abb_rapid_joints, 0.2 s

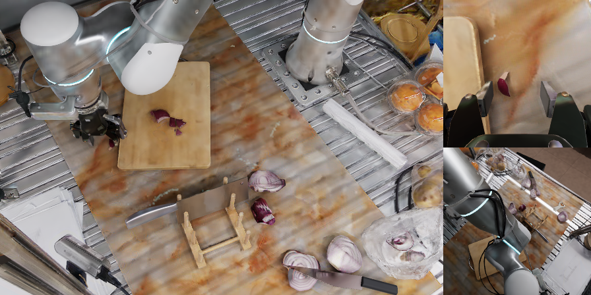R joints 12 -38 -6 104 6 52 -60, 627 -31 19, 0 0 -100, 89 -46 0, 56. Camera 642 543 999, -25 -38 -89, -88 48 4
MoveAbsJ [11.9,-38.4,-5.6,103.8,6.1,51.9,-60.2], vmax, fine, tool0;
g_MoveTo 56.0;

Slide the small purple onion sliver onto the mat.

MoveAbsJ [12.1,-39.3,-6.1,103.3,6.2,51.9,-58.4], vmax, fine, tool0;
g_MoveTo 56.2;
